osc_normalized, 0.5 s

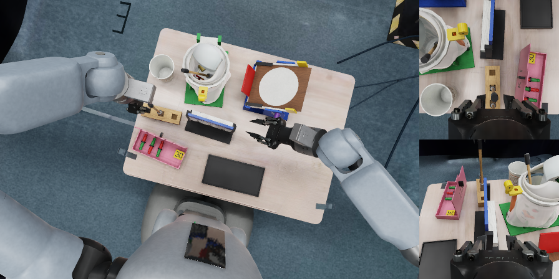R 384 -67 221, 7 67 -74, 100 -9 1, 34. L 370 253 244, 1 -14 -99, -100 0 -1, 31. Camera 273 36 1138, 4 1 -100, 26 -97 0

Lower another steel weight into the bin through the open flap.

[0.000, 0.000, 0.000, 0.000, 0.000, 0.000, 0.34, 0.001, -0.002, -0.028, -0.002, 0.005, 0.000, 1.00]
